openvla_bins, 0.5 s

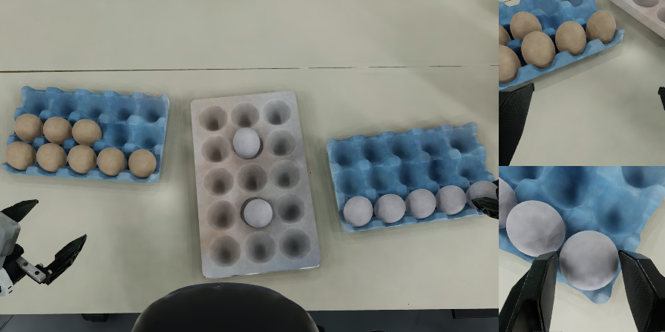R 346 40 700, -37 -16 92, 80 -55 23, 39. L -255 76 638, 49 -52 70, 83 52 -20, 81. Camera 725, 0 -35 -94

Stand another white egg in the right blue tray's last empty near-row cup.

130 129 129 127 128 129 168 128 128 128 128 128 128 255
